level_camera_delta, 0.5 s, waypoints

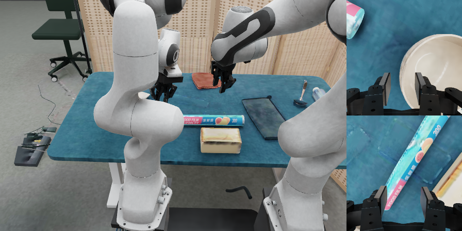R 186 588 939, -9 98 18, 46 20 -86, 40. L -57 726 1013, -15 97 -17, -87 -21 -45, 29. Camera 821, 0 62 78, 100 0 0

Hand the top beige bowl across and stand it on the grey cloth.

R500501499500499501501 L497512501502501501471
